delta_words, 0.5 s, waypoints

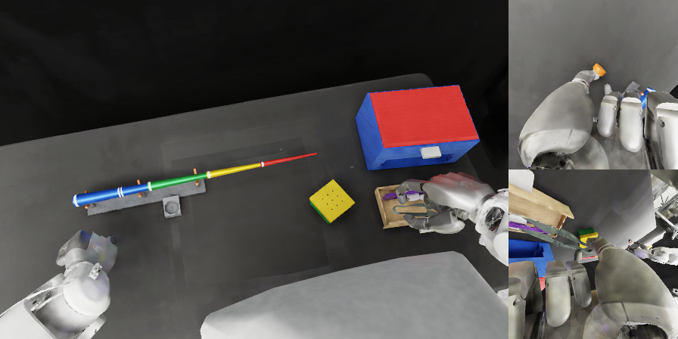R 310 744 228, -42 91 -3, 5 -1 -100, 21, tips -40 -80 196, -38 -109 196, -19 -77 100, 0 -79 94, 19 -84 81. L -339 821 134, -49 87 2, 5 0 100, 34, tips -45 77 197, -42 117 197, -17 76 101, 2 78 95, 22 81 85. Camera 875, 0 92 39, 100 0 0

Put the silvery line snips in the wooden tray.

R right 47 down 46 away 35 ccw 4 tipleft 9 close 21t500500500r500500500 L right 0 tipaway 0 open 3t500501500i500499500l500500500
